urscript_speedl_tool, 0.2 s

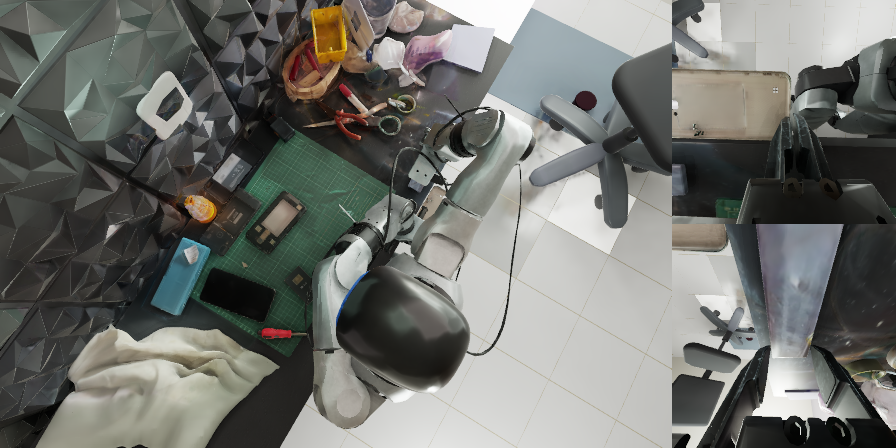R 234 905 356, 18 94 28, -85 1 52, 41. L 174 923 137, 35 91 -21, -50 -1 -87, 1. Camera 921, 0 98 19, 100 0 0

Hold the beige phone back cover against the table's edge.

speedl(in_tool([0.004, 0.001, 0.018, 0.00, 0.00, 0.00]), a=5) # right
rq_move(255) # right
speedl(in_tool([0.000, 0.000, 0.000, 0.00, 0.00, 0.00]), a=5) # left
rq_move(255) # left
